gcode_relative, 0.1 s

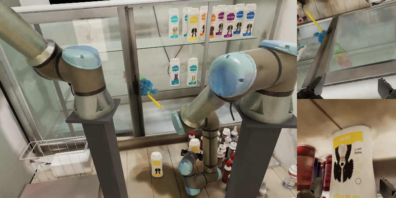R 392 -141 92, 86 -25 -45, 28 96 0, 88. L 374 364 1096, 46 0 -89, 1 100 1, 88. Camera -566 2 1048, 86 14 -48, 12 -99 -6

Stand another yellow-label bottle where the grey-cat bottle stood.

T1 G91 G1 X1.0 Y-0.4 Z-0.6 A0.0 B-0.1 C0.3 S57.6
